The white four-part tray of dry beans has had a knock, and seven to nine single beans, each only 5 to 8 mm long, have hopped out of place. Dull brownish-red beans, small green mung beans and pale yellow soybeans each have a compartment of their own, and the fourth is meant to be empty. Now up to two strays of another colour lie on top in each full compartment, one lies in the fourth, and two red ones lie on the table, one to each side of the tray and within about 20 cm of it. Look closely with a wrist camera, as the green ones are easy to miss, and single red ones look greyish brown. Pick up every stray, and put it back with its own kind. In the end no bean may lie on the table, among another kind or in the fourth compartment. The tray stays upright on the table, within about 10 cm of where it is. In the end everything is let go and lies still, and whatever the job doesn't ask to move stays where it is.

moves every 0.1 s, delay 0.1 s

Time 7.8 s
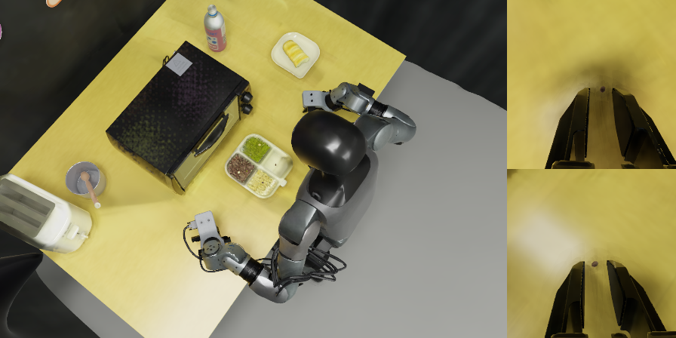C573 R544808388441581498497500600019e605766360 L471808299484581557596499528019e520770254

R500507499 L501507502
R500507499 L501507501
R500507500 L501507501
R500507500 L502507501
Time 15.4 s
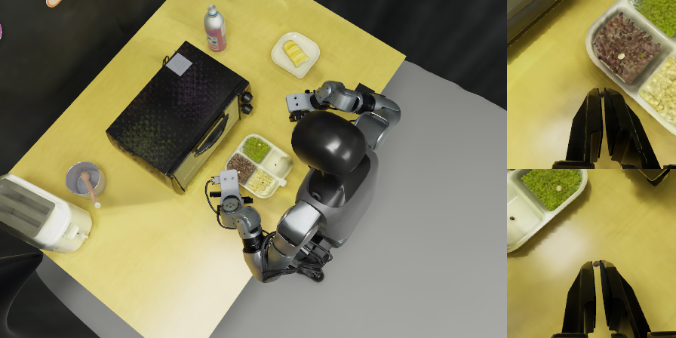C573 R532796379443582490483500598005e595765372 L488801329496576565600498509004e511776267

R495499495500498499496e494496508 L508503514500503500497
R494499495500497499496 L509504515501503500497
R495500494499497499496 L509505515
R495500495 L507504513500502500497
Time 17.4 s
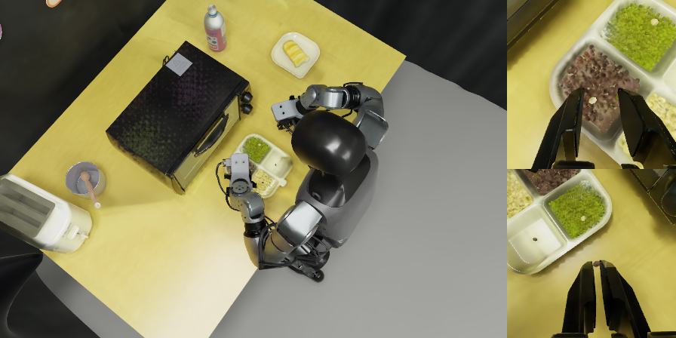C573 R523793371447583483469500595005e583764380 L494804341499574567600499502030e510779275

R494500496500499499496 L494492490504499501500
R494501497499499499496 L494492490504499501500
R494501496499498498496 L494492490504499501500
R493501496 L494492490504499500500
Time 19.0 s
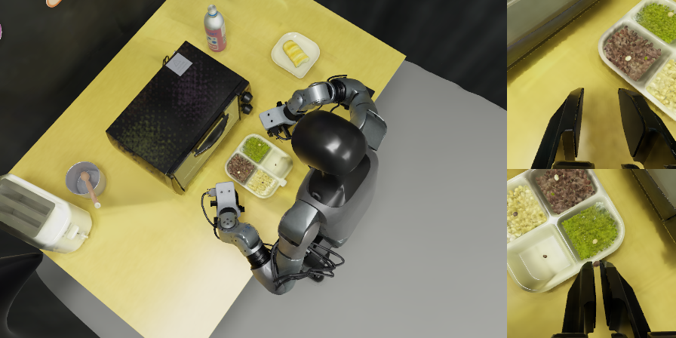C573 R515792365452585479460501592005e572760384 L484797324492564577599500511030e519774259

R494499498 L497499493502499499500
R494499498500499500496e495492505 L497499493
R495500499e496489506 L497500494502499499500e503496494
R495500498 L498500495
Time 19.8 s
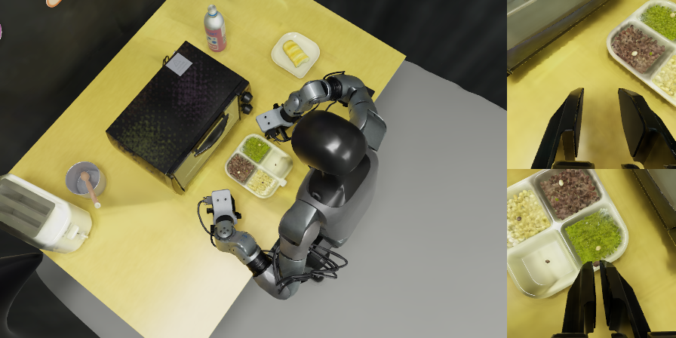C573 R514792363453585477458501591005e570758386 L482796320491561579599500512030e521772256

R495499497 L498500496
R495499496 L499501495501499499500
R495499499 L499501495
R494498500e497489505 L499501495502499499500
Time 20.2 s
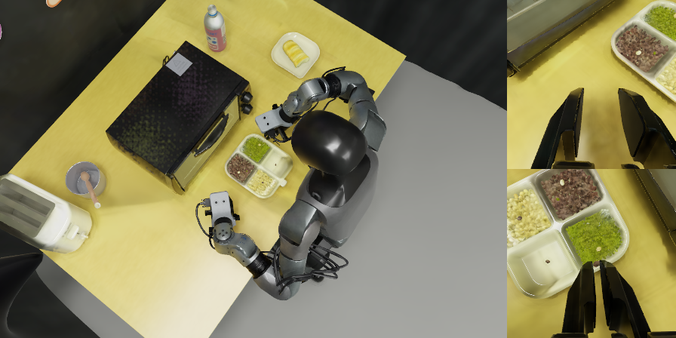C573 R513792363454586477457501590005e570755387 L481796318489560579599500513030e522772256

R494499500500500501496e498487506 L499501496
R495499499 L499500496
R494499497 L499500496501499499500
R495498500 L499501496
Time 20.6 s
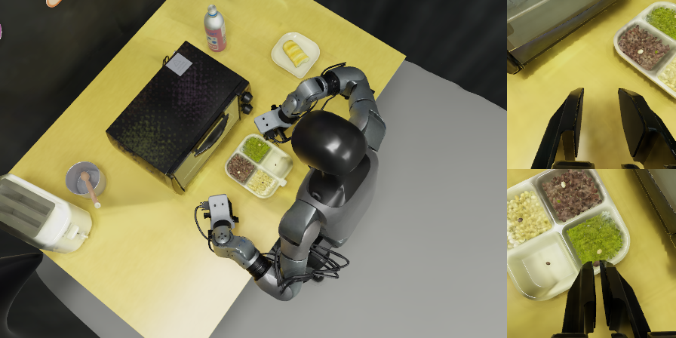C573 R513792362454586477456501590005e570752389 L480795317489558580599500514030e523772256

R495498501 L500501498
R496498501e497493502 L501502499
R496498501e497493502 L501502500
R497498500 L502502500
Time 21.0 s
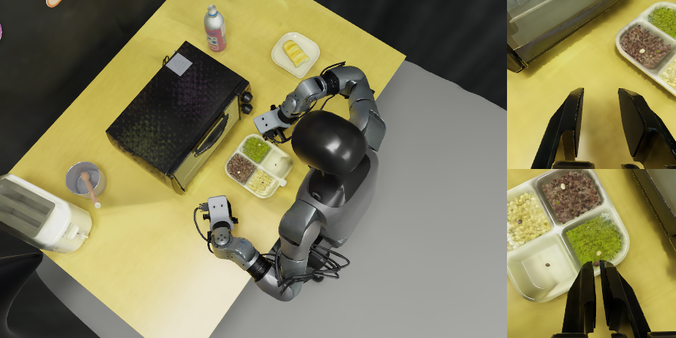C573 R512792362453585477457501590005e569751389 L479795316488558581599500514030e523772255

R498500500 L502502499
R499499501
R499499501
hold
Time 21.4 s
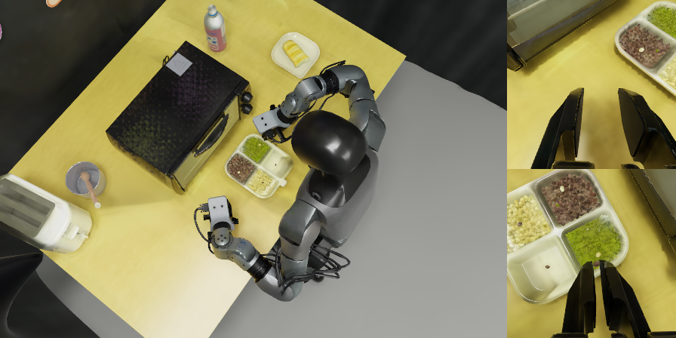C573 R512792362453585477457501590005e569751389 L480796316489558581599499514030e523772255

hold
hold
R492504492501499499496
R484508484
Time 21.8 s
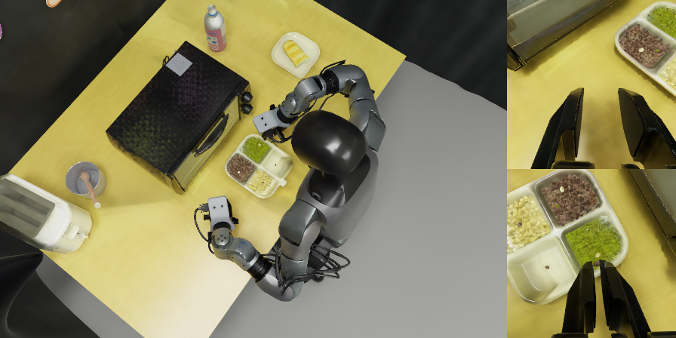C573 R511792362453585477457500590005e568751389 L480796316489558581599499514030e523772255

R480513479501500497496
R482516481501501496496
R483518482502500496496e473504489
R483519482502500497496e475502489
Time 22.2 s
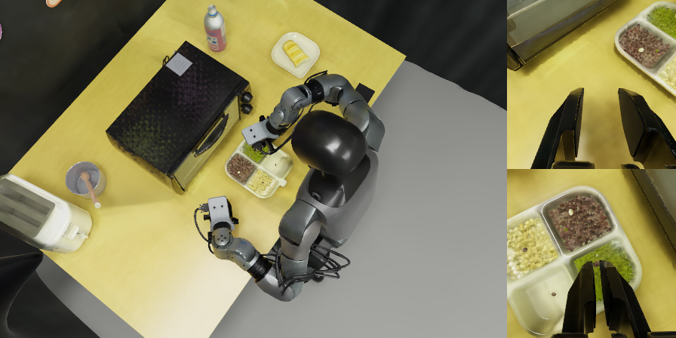C573 R503795354454586477456501590005e558755385 L480796316489558581599499514030e523772255

R482521481501500497496
R483521480
R488514489
R490512495
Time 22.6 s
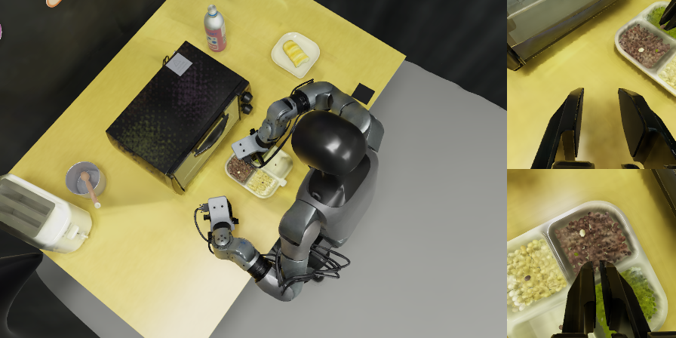C573 R498802347457587476455503589005e550757380 L480796316489558581599499514030e523772255

R491512494
R492509495502500501514
R496504499502500501508
R498500500501499501505
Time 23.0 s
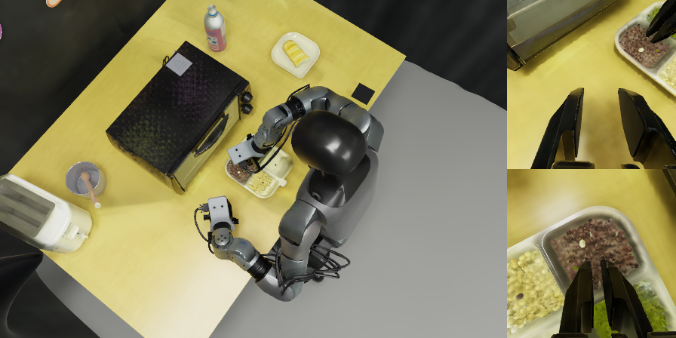C573 R495806345457588478456502590008e548758378 L480796316489558581599499514030e523772255

hold
R498499499
R498499499
R498493496
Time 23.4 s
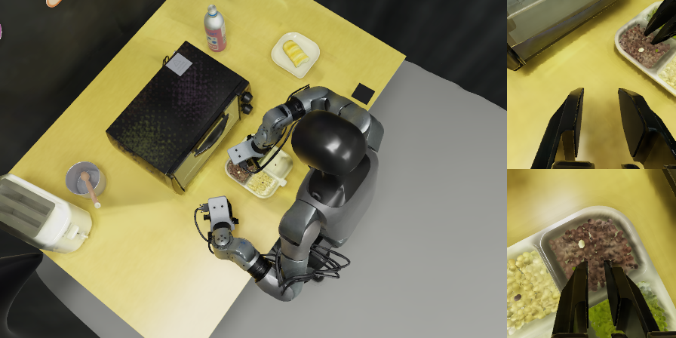C573 R495806345457588478456501590013e547758378 L480796316489558581599499514030e523772255

R497486493
R497489492
R498495490
R499501491500500499500
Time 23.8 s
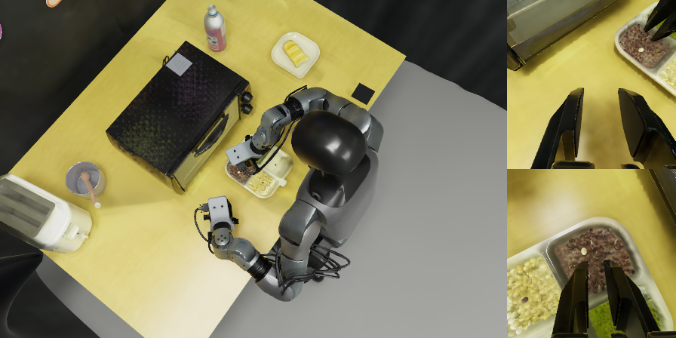C573 R494803344456587479456499590013e546758377 L480796316489558581599499514030e523772255

R498502493e493496497
R498502494e494495498
R499503493499499498500
R501503495
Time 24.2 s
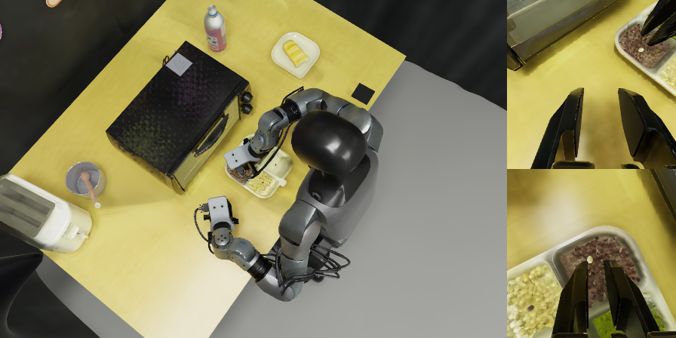C573 R493804341456588480455499590013e544757376 L480796316489558581599499514030e523772255

R501501497
R501501498
hold
hold
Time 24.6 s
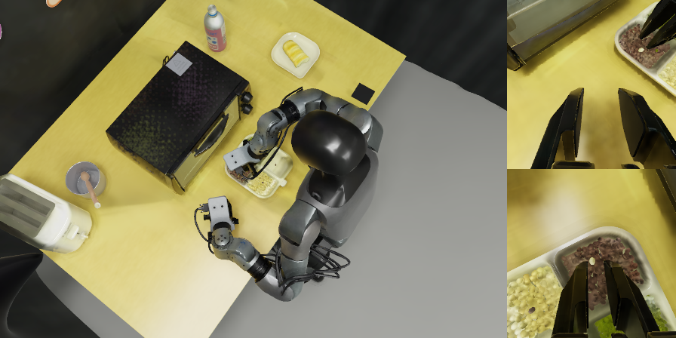C573 R493804341457588479455499589013e543757375 L480796316489558581599499514030e523772255

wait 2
R500505498
R500511497
R499511499
R500509502
R500505502501501500487
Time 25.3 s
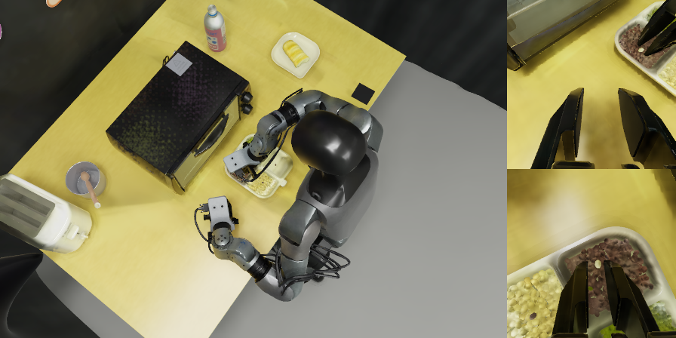C573 R493806340458588478455501589013e543758374 L480796316489558581599499514030e523772255

R501504501500501500487
R501503501
R501503501
R501503502
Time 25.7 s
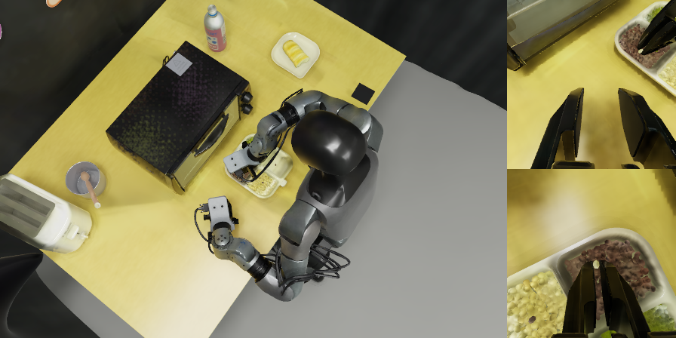C573 R492807339458588478455501589005e543758374 L480796316489558581599499514030e523772255

R501498502
R502493502
R506488500
R508483495
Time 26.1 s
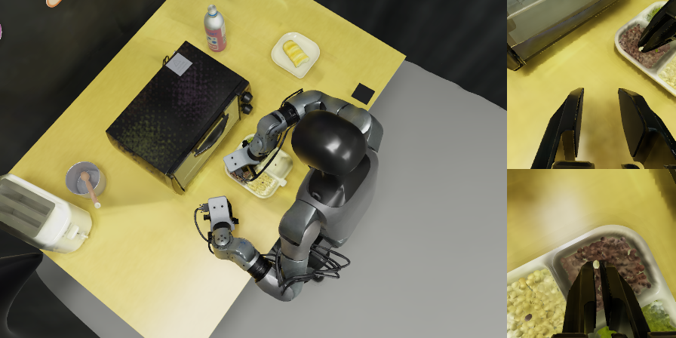C573 R493806341458588479456500590005e543758374 L480796316489558581599499514030e523772255

R506486494
R504492496
R501497498
R501498498
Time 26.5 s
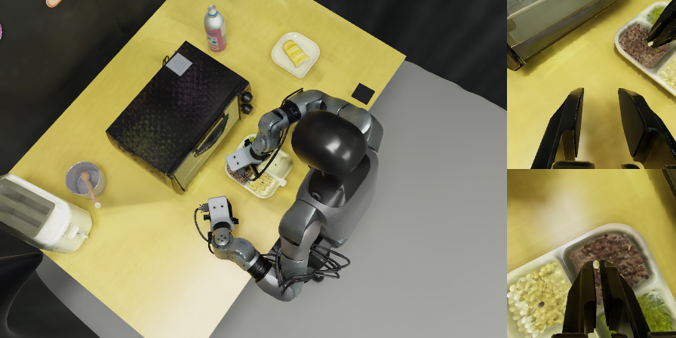C573 R494803340458588479456500590005e544758375 L480796316489558581599499514030e523772255

R500498498
R500498498
R501498498
R500499498
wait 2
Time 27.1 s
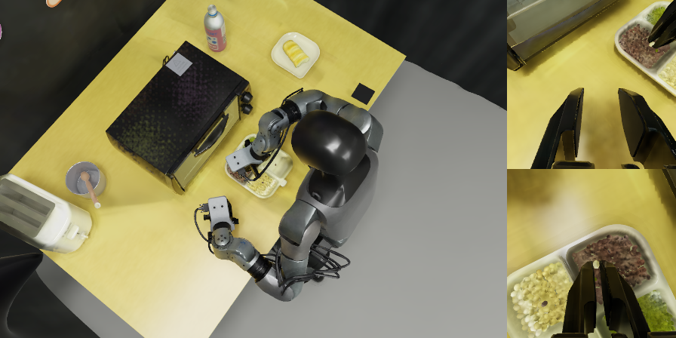C573 R494802339458588478455501589005e544758375 L480796316489558581599499514030e523772255

hold
R510499494500494500496
R519498487500489500496
R527501482501484500496
R529504479500483499496
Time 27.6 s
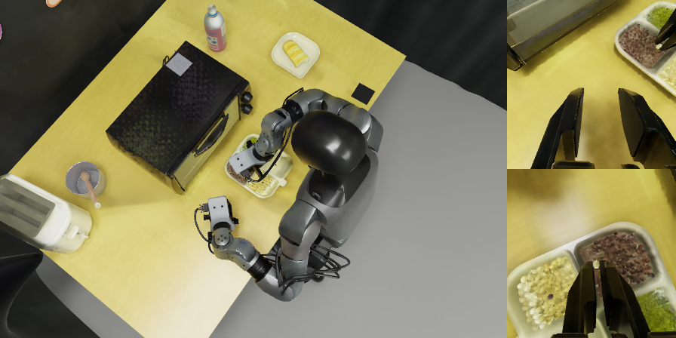C573 R498802337459588476449500586005e545758376 L480796316489558581599499514030e523772255

R520504487501489500496
R513509492501495500496
R510514494e505503501
R506512496e503501502
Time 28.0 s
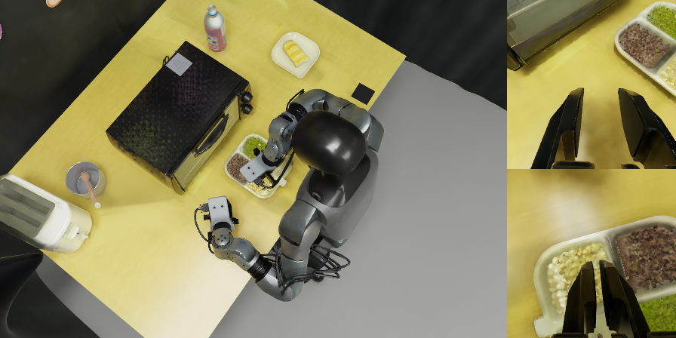C573 R504803332463588470439502579005e546759376 L480796316489558581599499514030e523772255

R503506498500499501514
R501502499500499501508
R500500500501499501505
hold
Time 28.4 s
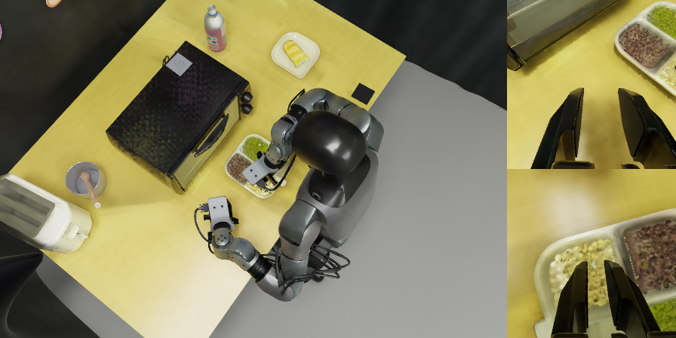C573 R506806331463588470439501579014e547759377 L480796316489558581599499514030e523772255

hold
hold
R503494501
R505487502
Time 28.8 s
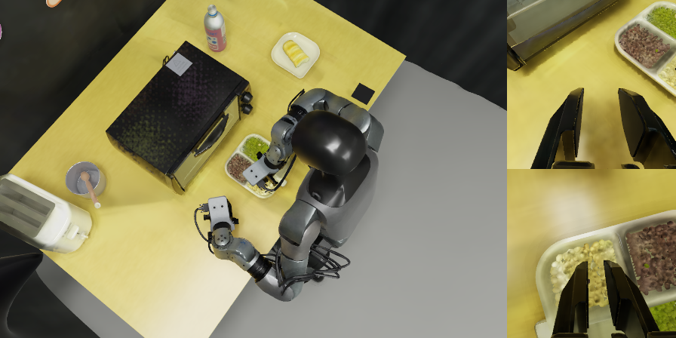C573 R506806331463588471438500579013e547759377 L480796316489558581599499514030e523772255

R508489501499499499500
R508495500499497499500
R507500501499496500500
R507503501499496500500
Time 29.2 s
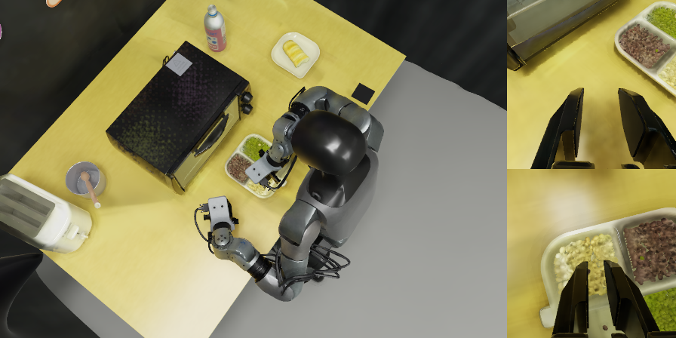C573 R508803332463588470437500577013e548758378 L480796316489558581599499514030e523772255

R507504502500496500500
R506503500
R504502500
R502502500
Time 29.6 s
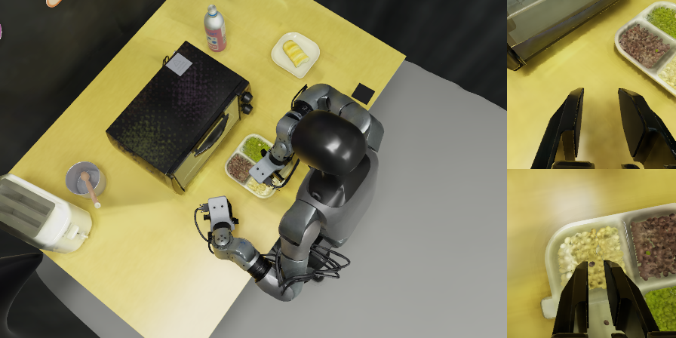C573 R510804332465588468433500574013e549758379 L480796316489558581599499514030e523772255

Re500496503
Re500496502
hold
R501500498
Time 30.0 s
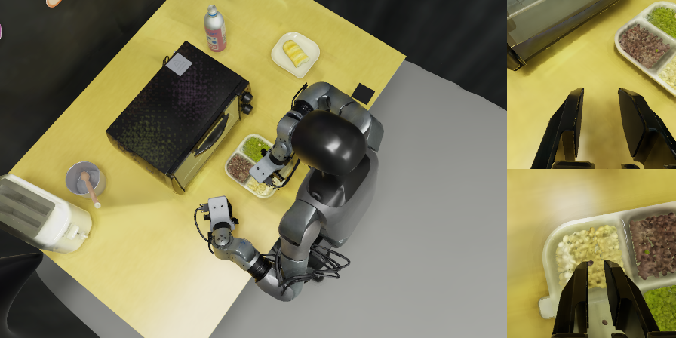C573 R510804333464588469433499574013e549757380 L480796316489558581599499514030e523772255

hold
hold
hold
hold
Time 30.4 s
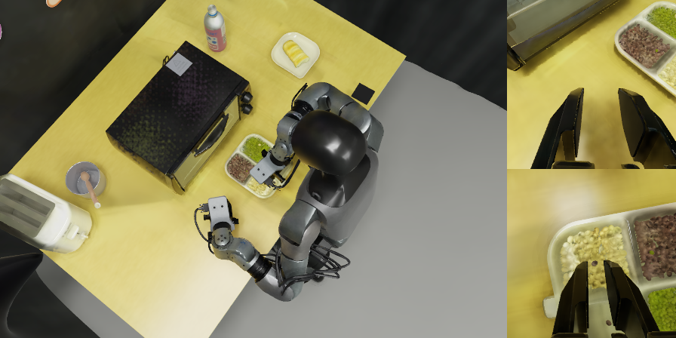C573 R511804332465588468433500574013e549757380 L480796316489558581599499514030e523772255

hold
R500506501
R501511501
R501512501
R500509501
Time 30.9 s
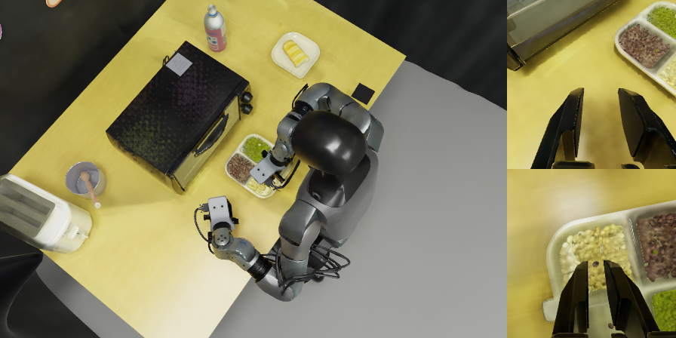C573 R511806332465588468433501575013e550758380 L480796316489558581599499514030e523772255

R500505501501499501487
R501503500500499500487
R501502500
R502502500
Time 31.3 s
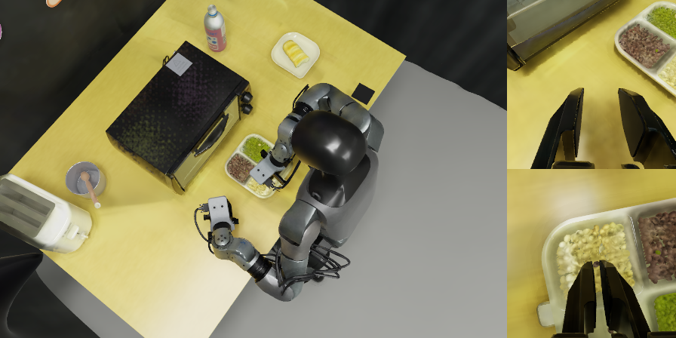C573 R511807332465588467433501575005e550758379 L480796316489558581599499514030e523772255

R501502501
R501497501
R501492501
R499487503
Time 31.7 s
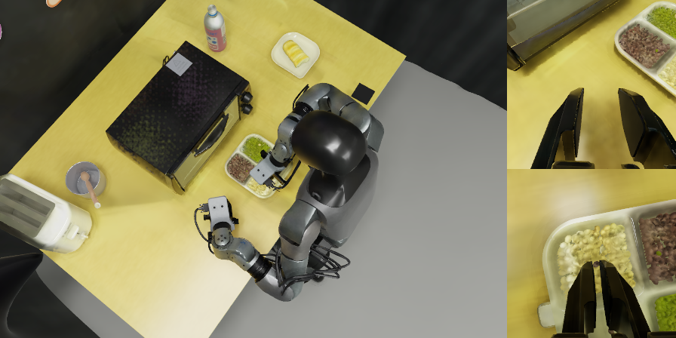C573 R511807332465588467433501574005e550758380 L480796316489558581599499514030e523772255

R494482503
R494486502
R497492500
R499496499
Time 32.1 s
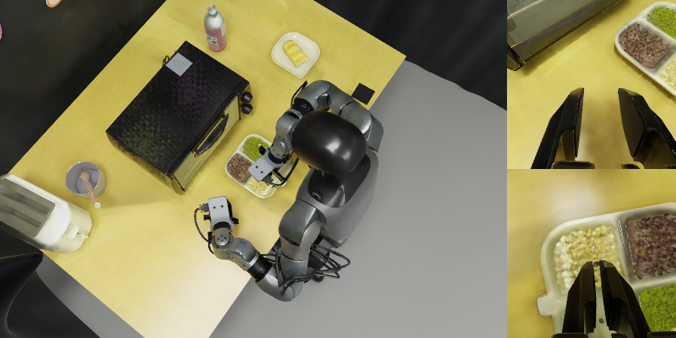C573 R510803333465588468433500574005e549756380 L480796316489558581599499514030e523772255

R498497499
R498497499
R498497499
R499498499
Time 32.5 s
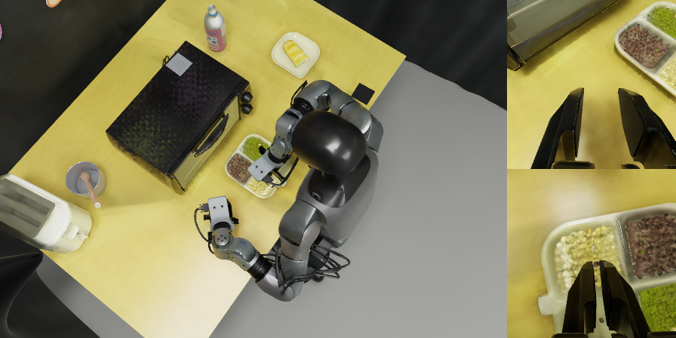C573 R509803333465588468433500574005e549756380 L480796316489558581599499514030e523772255

hold
hold
hold
R491498506501505499496
R481497511502510498496
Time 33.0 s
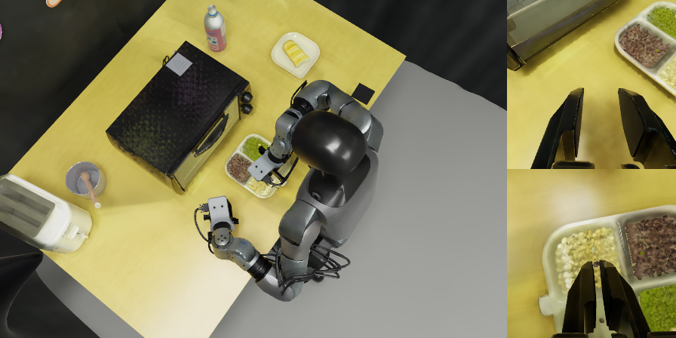C573 R509802333465588468433501574005e549755380 L480796316489558581599499514030e523772255

R475498515503513496496
R475500517503514495496
R475504518503514495496
R475506518503514496496
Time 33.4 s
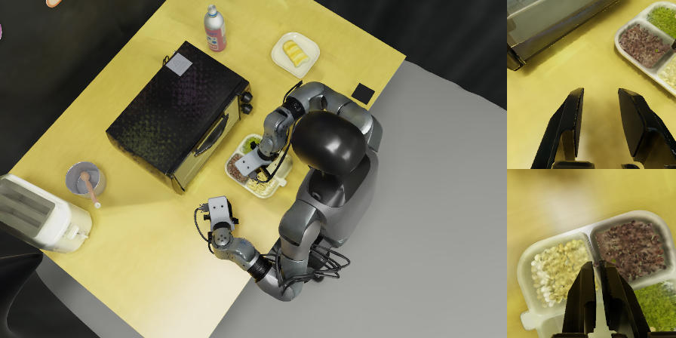C573 R501802337465590475444501583005e544753378 L480796316489558581599499514030e523772255

R479510515502509498496
R483514513502505499496
R490511509502502501514
R495506505501501501508
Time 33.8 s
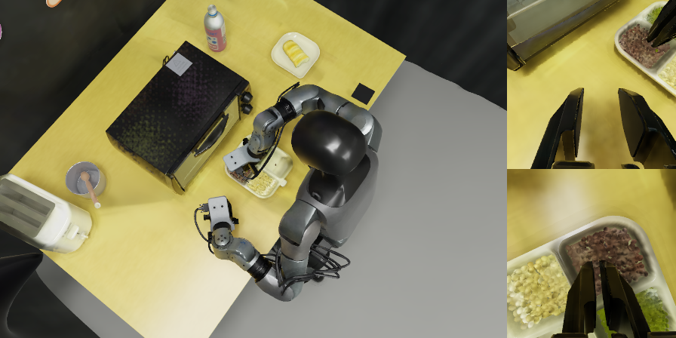C573 R495805341466592480453502588006e540752375 L480796316489558581599499514030e523772255

R497501503
R499502503
R499502503
R499502502
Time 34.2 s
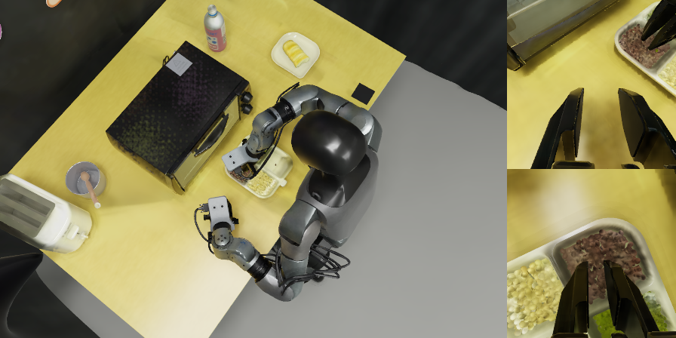C573 R494805342465592480453501588013e540753375 L480796316489558581599499514030e523772255

R500501502
R503495501
R507488499
R510490496501501497500
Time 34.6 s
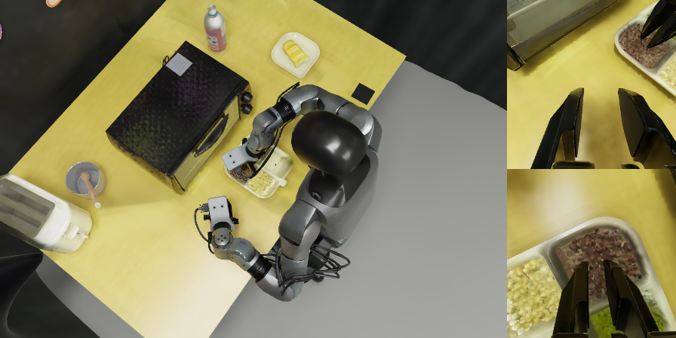C573 R494805343465592482454500589013e540753375 L480796316489558581599499514030e523772255

R510495493501502495500
R509500496502503493500
R508501498502504493500
R509501498502504493500
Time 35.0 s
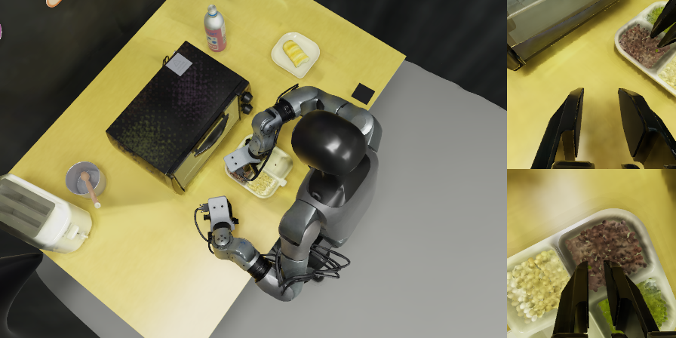C573 R497804342469594485456500590013e540753374 L480796316489558581599499514030e523772255

R507500497502504494500
R504499497501502496500
R502498498
R501498499
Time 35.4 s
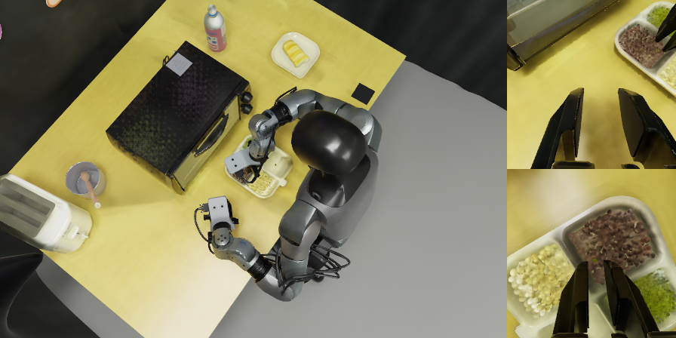C573 R499804341474596489460500592013e538753373 L480796316489558581599499514030e523772255

R501498498
R500498498
R500499498
hold
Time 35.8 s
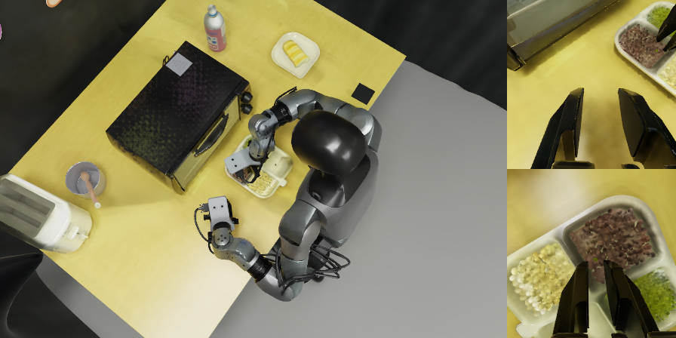C573 R499804341475596489460500591013e538753372 L480796316489558581599499514030e523772255

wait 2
R499505500
R498511501
R498512502
R499511503
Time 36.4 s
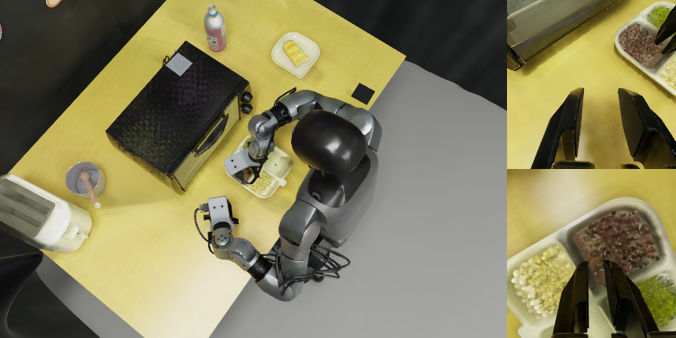C573 R499806340475596488459501591013e538753372 L480796316489558581599499514030e523772255

R500506502501500501488
R500504502501500500488
R501503501
R501503502
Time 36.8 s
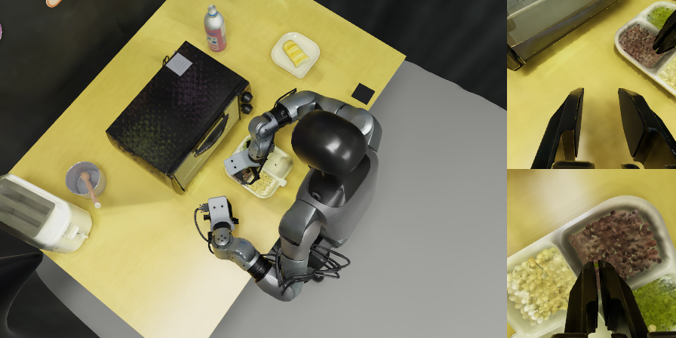C573 R498807341475596488459501591003e538754372 L480796316489558581599499514030e523772255

R501503502
R501503502
R501498502
R501493502
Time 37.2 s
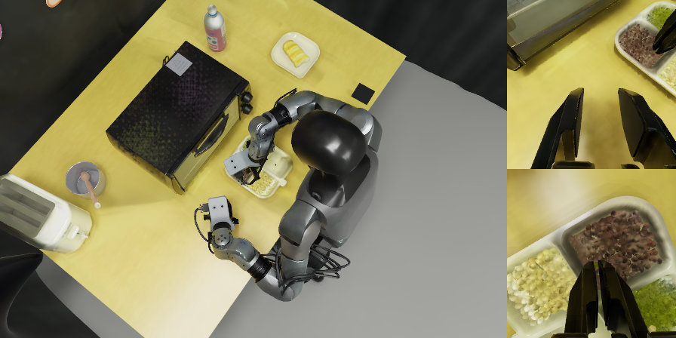C573 R498807341475596488459501591003e538754372 L480796316489558581599499514030e523772255

R503488505
R503482506
R502486503
R501492499
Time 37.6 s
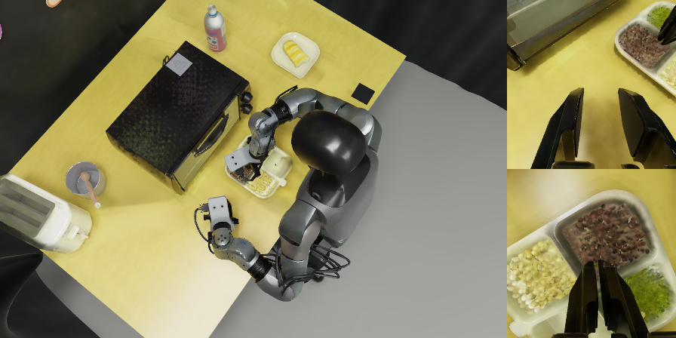C573 R499804343475596490460499592003e538753373 L480796316489558581599499514030e523772255

R500496498
R499497499
R499497499
R499497499
R499498499
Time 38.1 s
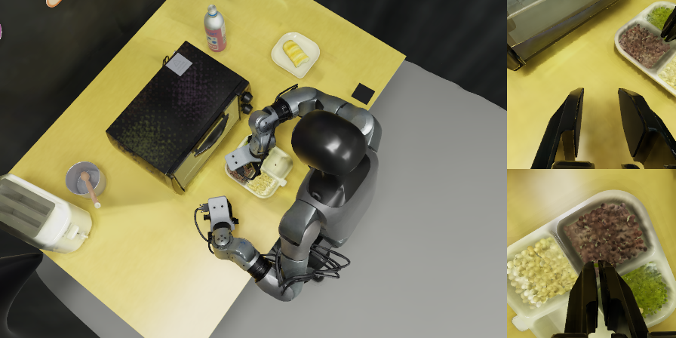C573 R499803343475596489459500591003e539752374 L480796316489558581599499514030e523772255

hold
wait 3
R505498513498499505498
R509497526496498509498
R511500535495497513498
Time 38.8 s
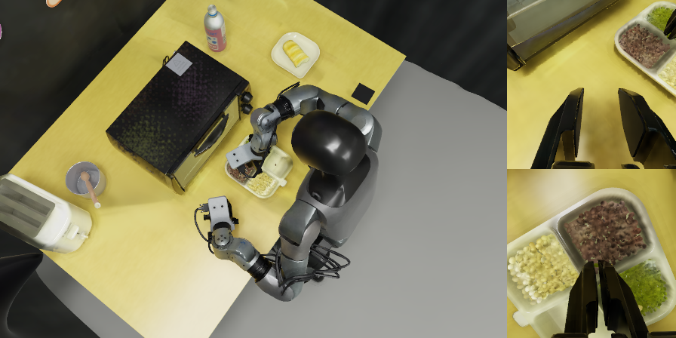C573 R501802346473595487459501591003e542752376 L480796316489558581599499514030e523772255

R508501530495496514498
R503501519497497511498
R500505509498497507498
R502512507
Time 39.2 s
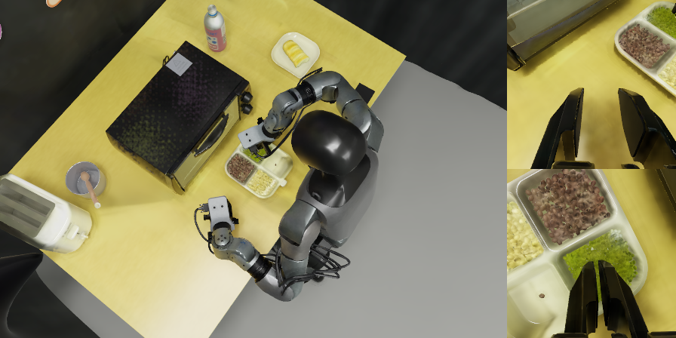C573 R504803356462590481458501591003e555752385 L480796316489558581599499514030e523772255

R502511508501500500514
R501507504501500500510
R501504502500500500506
R501503503
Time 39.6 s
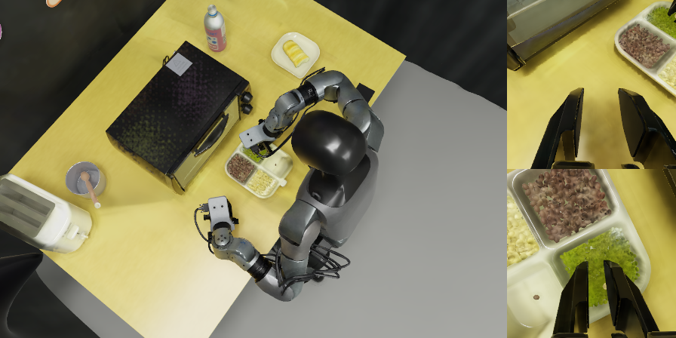C573 R505805357461590480456501590013e557752386 L480796316489558581599499514030e523772255

R501503503
R501503502
R503497504
R505490507
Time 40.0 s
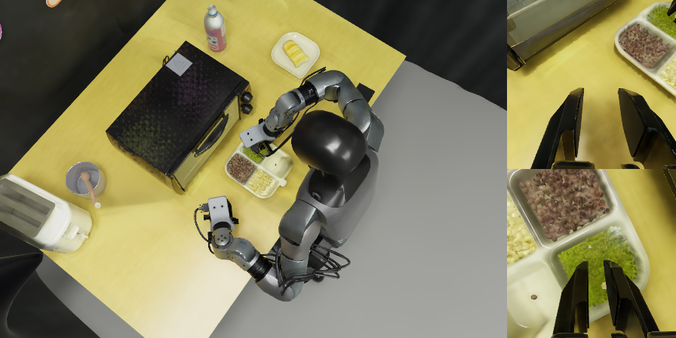C573 R505805358461590480456501590013e558752386 L480796316489558581599499514030e523772255

R507491507
R506495504499499501500
R504499502498499502500
R503500503498499503500
